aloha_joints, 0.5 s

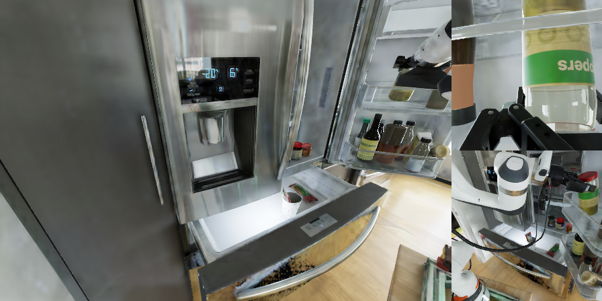R joints -78 -26 14 -130 -62 172 76, 321 -518 468, 25 -93 -28, 97 24 7, 69. Camera 257 531 499, 66 -61 -43, -69 -73 -2
[-1.367, -0.451, 0.250, -2.271, -1.084, 3.008, 1.319, 0.78]

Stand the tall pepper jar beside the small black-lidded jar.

[-1.708, -0.817, 0.527, -2.357, -1.319, 2.974, 1.944, 0.33]
